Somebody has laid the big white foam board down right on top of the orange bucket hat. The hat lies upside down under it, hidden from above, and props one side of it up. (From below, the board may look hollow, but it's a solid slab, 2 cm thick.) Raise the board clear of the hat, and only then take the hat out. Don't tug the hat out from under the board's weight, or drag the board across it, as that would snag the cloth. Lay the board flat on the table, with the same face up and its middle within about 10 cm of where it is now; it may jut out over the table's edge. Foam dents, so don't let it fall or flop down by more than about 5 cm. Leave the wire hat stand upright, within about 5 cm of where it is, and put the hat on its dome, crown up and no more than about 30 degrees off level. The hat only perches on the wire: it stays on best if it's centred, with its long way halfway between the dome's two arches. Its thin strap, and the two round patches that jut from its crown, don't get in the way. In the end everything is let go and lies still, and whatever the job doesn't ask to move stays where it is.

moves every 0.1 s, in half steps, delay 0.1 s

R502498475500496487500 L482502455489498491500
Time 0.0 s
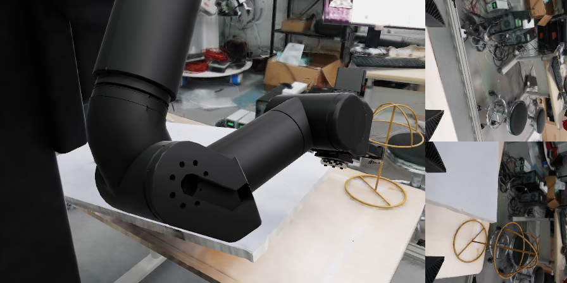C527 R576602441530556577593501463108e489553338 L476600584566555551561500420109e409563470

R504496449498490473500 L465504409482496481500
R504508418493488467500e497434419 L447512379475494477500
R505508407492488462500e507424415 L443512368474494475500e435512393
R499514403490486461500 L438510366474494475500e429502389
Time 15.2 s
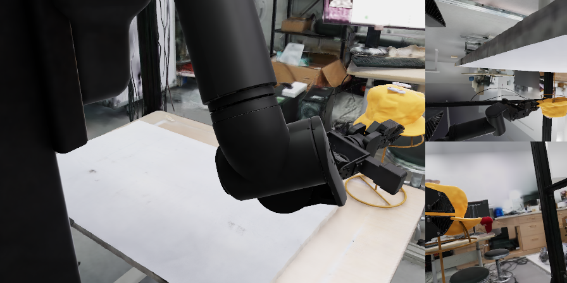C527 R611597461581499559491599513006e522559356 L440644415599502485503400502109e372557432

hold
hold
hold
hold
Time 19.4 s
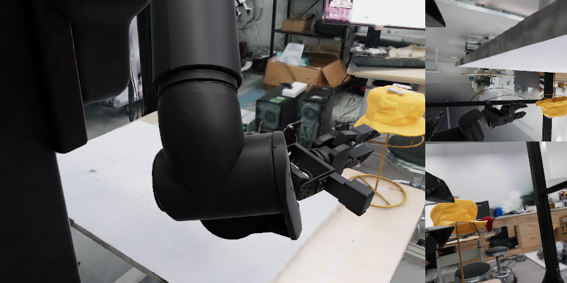C527 R589594441581500559491599513035e506553336 L440644414599503485503400502109e372557433

hold
hold
hold
hold
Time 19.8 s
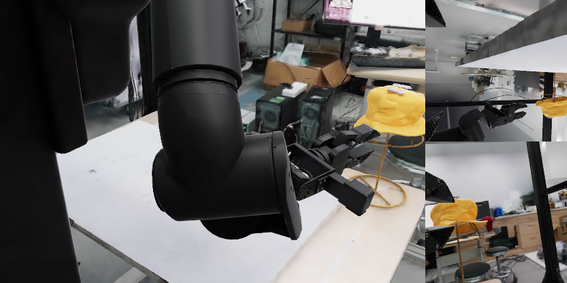C527 R589594442581500559491599513035e506553336 L440644414599503485503400502109e372557433

done
